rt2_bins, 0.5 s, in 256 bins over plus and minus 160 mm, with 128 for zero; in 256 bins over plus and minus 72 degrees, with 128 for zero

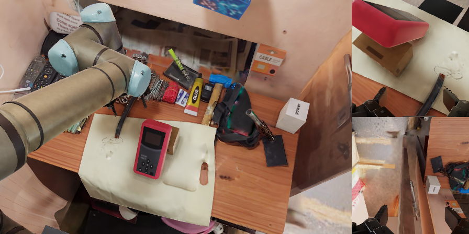R 371 -355 434, 49 2 -87, -3 100 1, 87. L 467 276 84, -32 -27 -91, -58 81 -4, 87. Camera 131 18 909, 39 13 -91, 31 -95 0

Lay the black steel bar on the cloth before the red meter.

0 128 128 128 128 128 128 2 143 150 108 151 100 70 0
